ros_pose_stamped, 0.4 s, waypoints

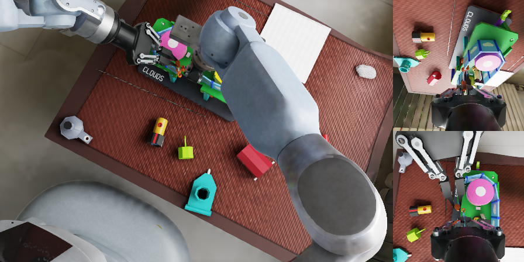R 522 -21 135, -1 25 -97, 100 5 0, 3. L 506 8 198, 17 -69 -71, 97 24 0, 9. Camera 266 -169 1118, 13 7 -99, 45 -89 0
right_pose: {position: {x: 0.5222, y: -0.0209, z: 0.1353}, orientation: {x: -0.684, y: -0.718, z: -0.086, w: 0.092}}
right_gripper: {position: 0.0028}
left_pose: {position: {x: 0.5058, y: 0.0077, z: 0.1975}, orientation: {x: 0.571, y: 0.726, z: -0.237, w: 0.301}}
left_gripper: {position: 0.0092}

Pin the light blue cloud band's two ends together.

right_pose: {position: {x: 0.5222, y: -0.0201, z: 0.1358}, orientation: {x: -0.683, y: -0.719, z: -0.086, w: 0.091}}
right_gripper: {position: 0.0000}
left_pose: {position: {x: 0.5163, y: 0.0057, z: 0.1965}, orientation: {x: 0.569, y: 0.727, z: -0.238, w: 0.300}}
left_gripper: {position: 0.0000}
